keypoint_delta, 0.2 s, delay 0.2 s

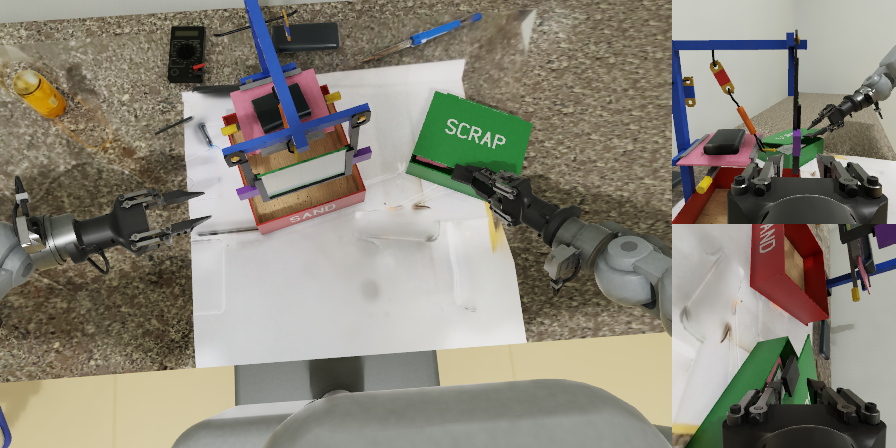R 241 934 321, -62 46 63, -15 -87 47, 30. L -205 804 226, 93 17 32, 33 -2 -94, 40. Camera 1044, 0 97 24, 100 0 0

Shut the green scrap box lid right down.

R490528487513506508502496504 L500500500501500496498500505
